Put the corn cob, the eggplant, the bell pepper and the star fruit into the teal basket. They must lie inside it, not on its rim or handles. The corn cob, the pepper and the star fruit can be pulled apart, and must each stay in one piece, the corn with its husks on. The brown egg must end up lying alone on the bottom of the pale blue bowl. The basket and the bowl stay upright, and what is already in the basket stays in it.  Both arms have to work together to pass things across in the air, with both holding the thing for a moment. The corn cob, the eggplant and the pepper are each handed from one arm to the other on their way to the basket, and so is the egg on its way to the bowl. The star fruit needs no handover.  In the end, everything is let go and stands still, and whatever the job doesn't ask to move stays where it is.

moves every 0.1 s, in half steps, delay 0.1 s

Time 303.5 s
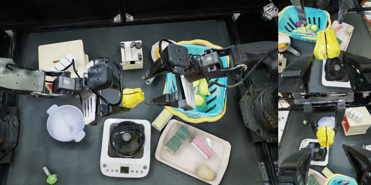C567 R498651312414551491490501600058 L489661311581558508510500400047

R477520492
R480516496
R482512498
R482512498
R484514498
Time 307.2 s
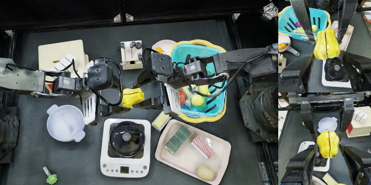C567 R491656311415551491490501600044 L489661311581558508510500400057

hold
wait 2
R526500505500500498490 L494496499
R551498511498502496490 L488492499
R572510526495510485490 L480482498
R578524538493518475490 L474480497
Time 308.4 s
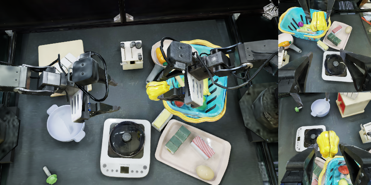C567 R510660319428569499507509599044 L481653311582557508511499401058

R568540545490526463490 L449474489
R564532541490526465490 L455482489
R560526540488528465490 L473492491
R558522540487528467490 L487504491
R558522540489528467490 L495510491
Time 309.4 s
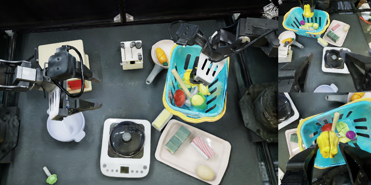C567 R536672335472596505546509588043 L473648310582557508510500401058

R557552534490526465490 L500504498
R553564532489526467490
R542554520491518475490
R535564512492514479490
R530570505494512483490
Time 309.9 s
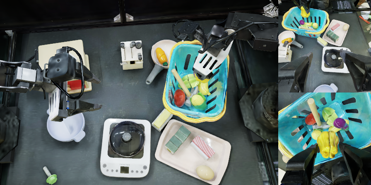C567 R545682341492600502561503579043 L473648310581557508510500400058

R526570503495510485490
R524560504495508487490
R520542502497506490490
R516536502499504494490
R516536500499502494490
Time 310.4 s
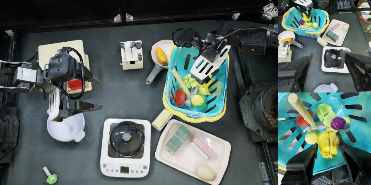C567 R547692342498600500565501576043 L473649310581558508510500400058

R516536500499504494490
R516532498499502494490
R516528498
R516528498498502496490
R516528498
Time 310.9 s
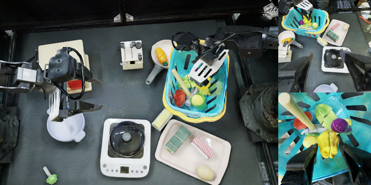C567 R547697342499600500565501576043 L473649310581558508510500400058

R516526498496502496490
R516520498497502494490
R516514498499502494490
R516512498499502494490
R514512497
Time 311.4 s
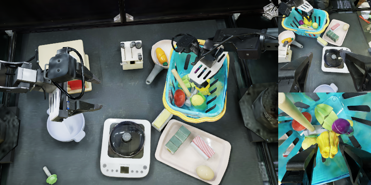C567 R547699342499600500565501576043 L473649310581558508510500400058

R516512498
R516510498
R512508499
R508504501
R504502500
hold
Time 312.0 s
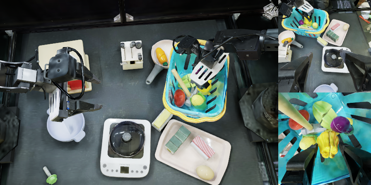C567 R549700342500600499565500576043 L473649310581558508510500400058

hold
hold
hold
R500500500500500500514
R500500500500500500513
R500500500500500500510
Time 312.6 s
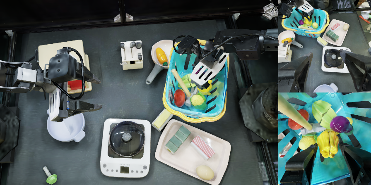C567 R549700342501600499565500576050 L473649310581558508510500400058

hold
hold
hold
R500474500
R500448500
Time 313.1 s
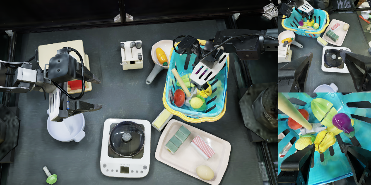C567 R549700342501600499565500576055 L473649310581558508510500400058

R494408497
R488382497
R487400469500496502500
R486428444498494500500
R485452434498492500500
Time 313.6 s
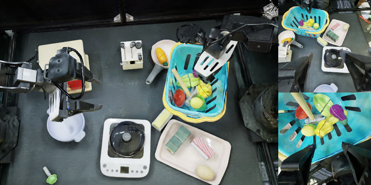C567 R550684339504600498566499575055 L473649310581558508510500400058

R483468428498492500500
R484480422496492500500
R482486418496492502500
R483488416496492500500
R483490414496492500500
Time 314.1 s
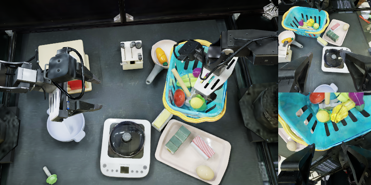C567 R549680323507600496563498577055 L473649310581558508510500400058

R483490416496490498500
R485492416496490498500
R485492412494490497500
R485492412494492497500
R485494412494492497500
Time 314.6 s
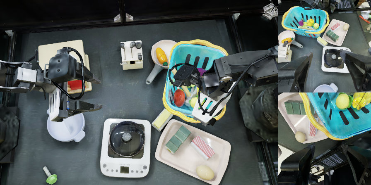C567 R547680306512599494560498580055 L473649310581558508510500400058

R485496412494492499500
R485496412494492499500
R485508414494492499500
R485518416494492499500
R486522418494492499500
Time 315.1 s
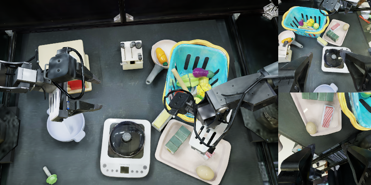C567 R545682288516598492556497583055 L473649310581558508510500400058

R487534428494492499500
R490542441494494499500
R491540453496496502500
R494534461
R499522474498496500500
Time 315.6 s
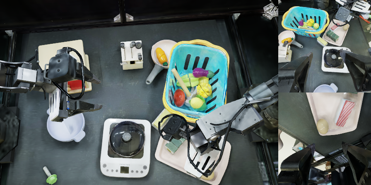C567 R543691276518598490554498584055 L473649310581558508510500400058

R504520482
R505520486
R505520486
R505518488
R505514488
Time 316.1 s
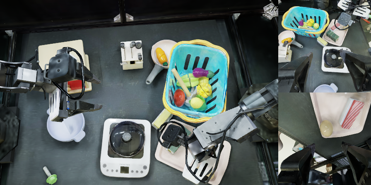C567 R543696274519598490553498585055 L473649310581558508510500400058

R507514489
R507514489496496500500
R507512491
R505506492
R505502494
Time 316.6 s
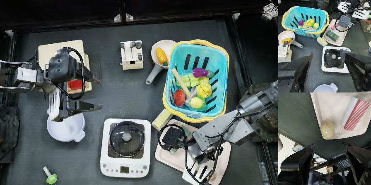C567 R544699273519598489554499584055 L473649310581558508510500400058

R504500496
R505498494
R504498496
R504498496
R502496496
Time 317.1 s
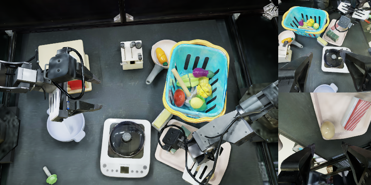C567 R544700272519597489553499585055 L473649310581558508510500400058

R500496496
hold
hold
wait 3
R504512498500492502500
R510528499500484502500
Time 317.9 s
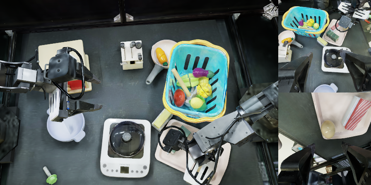C567 R544700272519598489552499586055 L473649310581558508510500400058

R514546497502478500500
R516556500502480498500
R514554499502482498500
R512540503502490498500
R510534503
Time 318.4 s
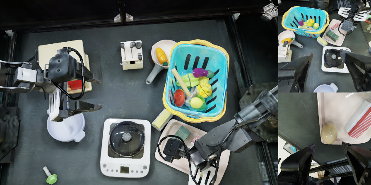C567 R547707271519598491539501592055 L473649310581558508510500400058

R508532503
R508530501
R508528501
R508526501
R510526503
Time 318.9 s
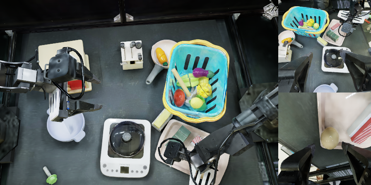C567 R547712271519598491538501593055 L473649310581558508510500400058

R510526503
R508522503
R506516503
R506510503
R506510505
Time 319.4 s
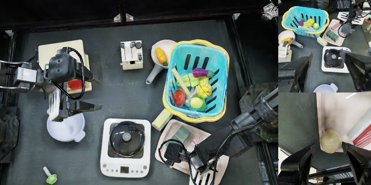C567 R548715271519598491538501593055 L473649310581558508510500400058

R506508505
R506508503
R502504502
hold
hold
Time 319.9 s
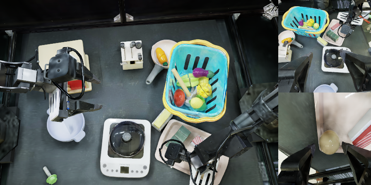C567 R548716271520598492538500593055 L473649310581558508510500400058

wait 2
R502500502502500500460
R500500500500500500460
R500500500500500500473
R500500500500500500473
R500498498500500500473
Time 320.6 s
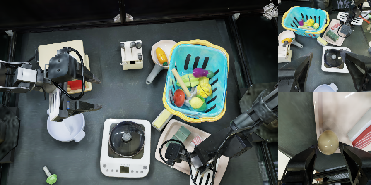C567 R549716271520598492538500593042 L473649310581558508510500400058

R498484500 L508500501500500496500
R494470501 L516502504
R479446508499498506490 L524502502499500492500
R461426512499498512490 L526504503499500490500
R457428512499498514490 L524500504499500490500
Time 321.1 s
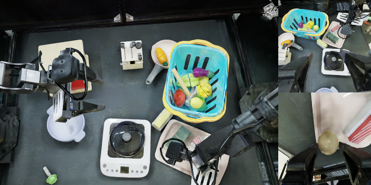C567 R549712272521598494536498593042 L476649310583555507509500400058

R445436522500496522490 L517502506501498492500
R435438529501492528490 L517502506501498494500
R430438535503492532490 L517502508501498494500
R426442539502490534490 L510502505
R423444540502488538490 L505500507
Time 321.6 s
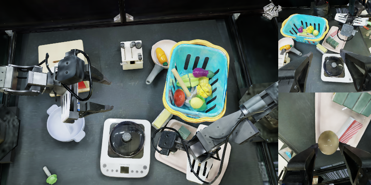C567 R538700279505600497530501595042 L480649310586550507509499400058

R432452531500492534490 L501502506
R432452533502492534490 L499500506
R428452537504488539490 L500500504
R441458530503490532490 L500500504
R440458534503490532490 L499502506
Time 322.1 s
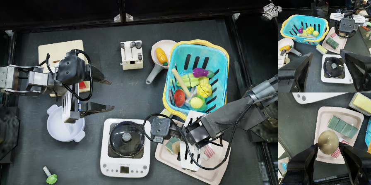C567 R525692286481598499521505598042 L480649310586550507509499400058

R438456540504488537490 L500500504
R450464533503492530490 L500500504
R448464535503492530490
R442460540504488535490
R453466531503492528490
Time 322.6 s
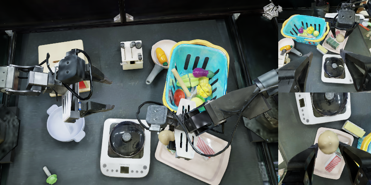C567 R514686293460592498510506599042 L480649310586550508510499400058

R450464537503492530490
R442458538504488535490
R451462531503492530490
R448460537503494530490
R442456538505490533490
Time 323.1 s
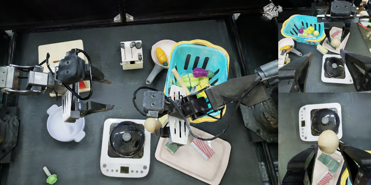C567 R505680299444583497503506600042 L480649310586550508510499400058

R448458537503492530490
R450454539501494528490
R450452535501492528490
R453448531501494526490
R457452530501496524490
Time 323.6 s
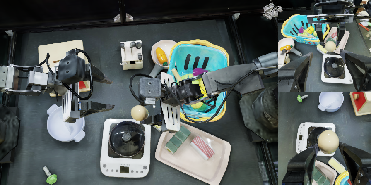C567 R495674306430571494494502600042 L480649310586550508510499400058

R468462517500498518490
R473458511498500516490
R477456506499500514490
R479452508499500514490
R481450508499498514490
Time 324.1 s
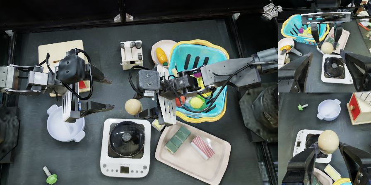C567 R492670308425565493491501600042 L480649310586550508510499400058

R481452508499500514490
R481452508499500514490
R481452508499500514490
R483454508499500512490
R485458509499502512490
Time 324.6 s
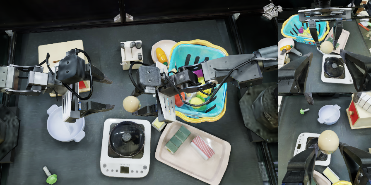C567 R490666309422562491489500599042 L480649310586550508510499400058

R487466507499502510490
R487468507499502510490
R487470505499502508490
R487472505499502508490
R487472505499502508490
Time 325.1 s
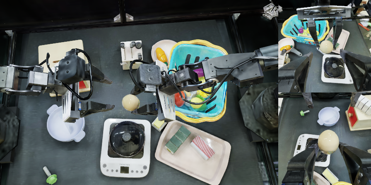C567 R490665309421561491489499599042 L480649310586550508510499400058

R491478505497502506490
R493486505
R498494502
R498496500
hold
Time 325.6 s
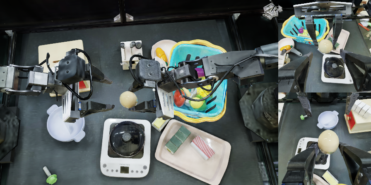C567 R488662310420559492490501600042 L480649310586550508510499400058

hold
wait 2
L512512501
L520526502502502500500
L522530502
L520528504
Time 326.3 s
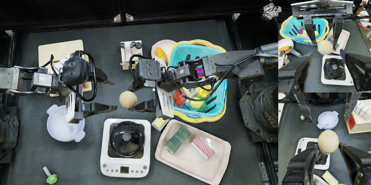C567 R488662310420559492490500599042 L482651310587550507509499400058

L520522504
L516516504
L516510506
L516506506
L517502506
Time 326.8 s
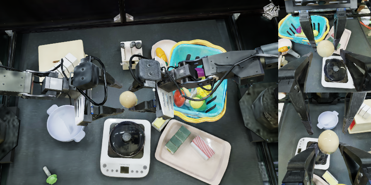C567 R488662310420559492490500599042 L486656310586551507508500400058

L517500506
L512496503
L508494503
L506492503
L504492502
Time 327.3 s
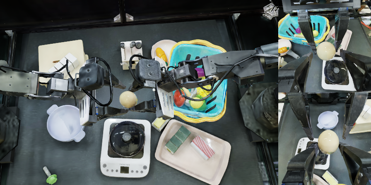C567 R488662310420559492490500599042 L488658311586551507509500400058

L504492502
L502492502
L502494502
L502496502
hold
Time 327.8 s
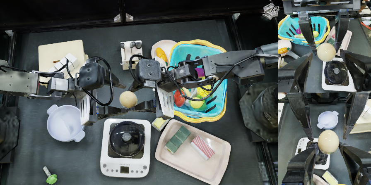C567 R488662310420559492490500599042 L488657311586550507509500400058

hold
hold
hold
L500500500500500500460
L500500500500500500460
L500500500500500500470
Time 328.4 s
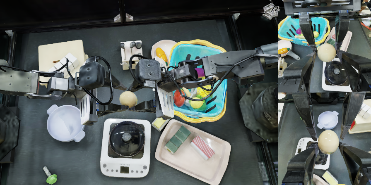C567 R488662310420559492490500600042 L489657311586550508509500400043

L500500502500500500475
L500500502500500500475
L500500500500500500475
hold
hold
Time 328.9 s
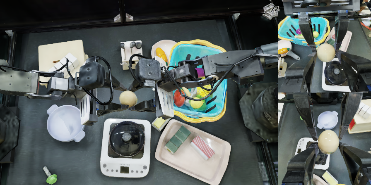C567 R488662310420559492490500600042 L489657311586550507509500400040

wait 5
R500502500502500500515
R500500500500500500515
R500500498500500500512
hold
hold
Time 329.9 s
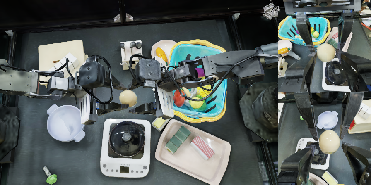C567 R488662310420559492490500599055 L489657311586550508509500400040

hold
hold
R506496501 L474502495500500504490
R512492501 L448504495499500506490
R522484502 L426520494498500520490
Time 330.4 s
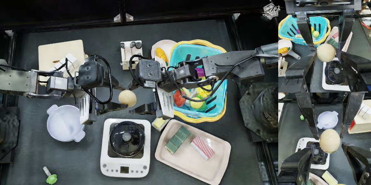C567 R489661310419559492490500599055 L486657311586551508510500400040

R530482503 L418540494496500534490
R528490503 L438538496497500530490
R534490504 L442540496497500532490
R542488504 L440546496496500538490
R554478506 L434552499495500544490
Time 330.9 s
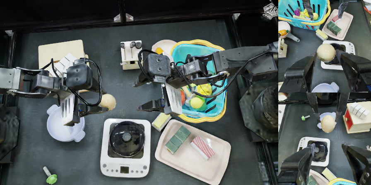C567 R493656311419558492490500599055 L474663310574567507510499401040

R558476506 L438546500495500546490
R554480506 L441540502495500546490
R548486505 L442544500495500546490
R530498503 L443544502495500546490
R516508504 L443544502495500546490
